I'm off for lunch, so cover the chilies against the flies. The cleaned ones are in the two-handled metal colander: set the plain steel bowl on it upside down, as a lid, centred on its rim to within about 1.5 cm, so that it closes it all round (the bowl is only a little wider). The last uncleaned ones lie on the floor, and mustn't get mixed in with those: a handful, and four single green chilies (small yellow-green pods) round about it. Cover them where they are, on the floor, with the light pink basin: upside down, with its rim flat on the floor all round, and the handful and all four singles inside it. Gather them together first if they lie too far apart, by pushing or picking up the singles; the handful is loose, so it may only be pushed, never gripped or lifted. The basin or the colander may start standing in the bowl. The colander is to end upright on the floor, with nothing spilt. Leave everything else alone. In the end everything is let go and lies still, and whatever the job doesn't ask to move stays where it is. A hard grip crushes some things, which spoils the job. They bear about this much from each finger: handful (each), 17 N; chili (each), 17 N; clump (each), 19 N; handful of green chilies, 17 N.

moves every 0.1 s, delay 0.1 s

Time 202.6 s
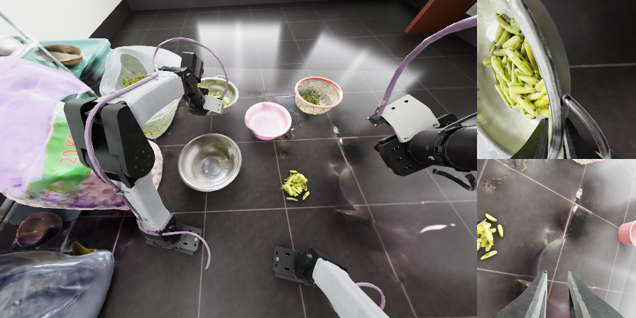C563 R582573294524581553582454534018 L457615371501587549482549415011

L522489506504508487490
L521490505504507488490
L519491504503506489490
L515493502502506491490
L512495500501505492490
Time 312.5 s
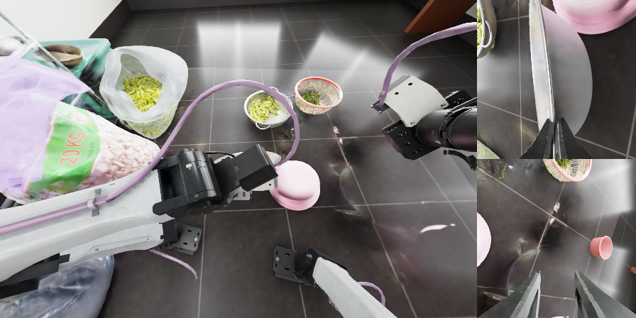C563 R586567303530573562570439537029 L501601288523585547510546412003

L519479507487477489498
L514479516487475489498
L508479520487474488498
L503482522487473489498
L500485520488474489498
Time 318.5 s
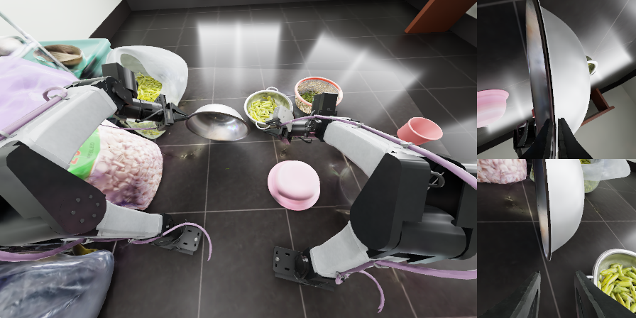C563 R521607337415538537526469591029 L450597341562567542485457589004

R491507493495497505500 L511498488498503495497
R491506493495497505500 L510498488498503495497
R491507493494497505500 L510498488498503495497
R492506494495497504500 L510497489497502495497
R495505496496498503500 L510497489497502495497
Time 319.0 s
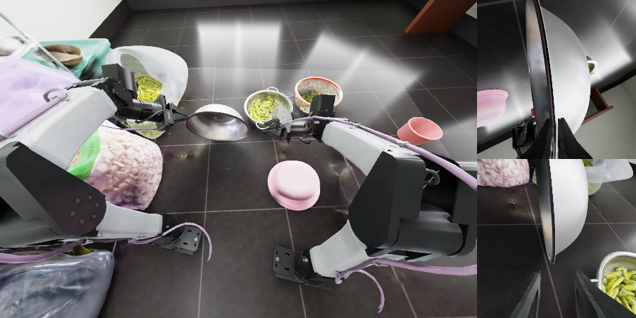C563 R519608336413536535525471592029 L450597341562566542485457589004

R498503497497499502500 L509497490497502496497
R499501497 L508498492498502497497
R500501498 L506498493498502498498
L505498494
L504499496
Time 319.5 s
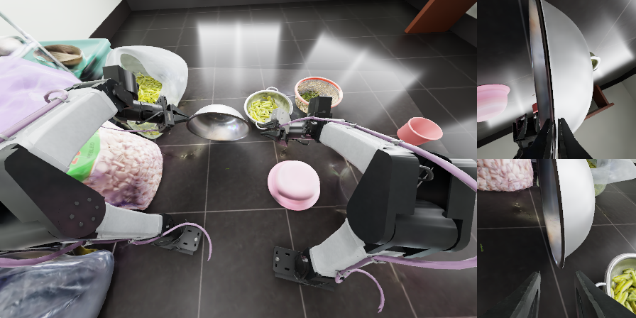C563 R518609335412535532525475594029 L452597339565565540485459590003

L502499498
hold
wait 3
R496502506502499500500
R491504511503497500500
R486506516505496500500
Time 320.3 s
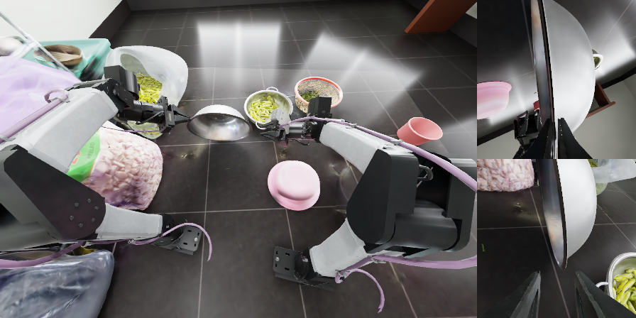C563 R518610335412535532524476594029 L453596338566564539486459590003

R484503520507495501500
R488496517508497501500
R490493515507498501500
R490492512506499500500
R489493512505500500500
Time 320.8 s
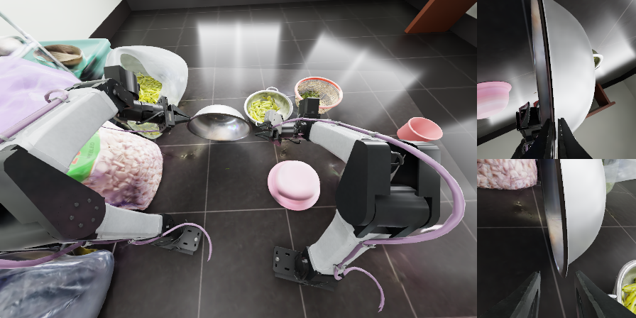C563 R513614338410534528520475595029 L453596338566564539486459590003

R491494510505500500500
R493495511505500500500
R494497511504501500500
R493499510503501499500
R492498510504501499500
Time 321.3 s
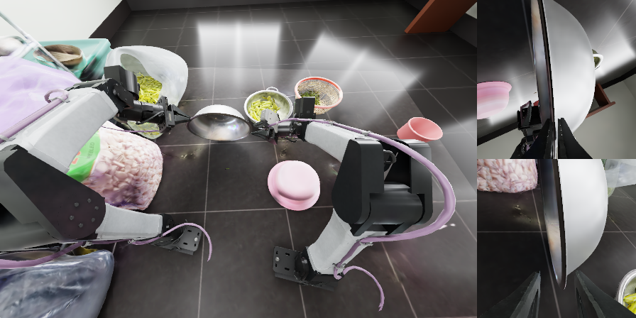C563 R509614340410533528520474595029 L453596338566564539486460590003

R495497510504501499500
R498497510504502499500
R501498509503502498500
R501498508503502498500
R501498508503502498500
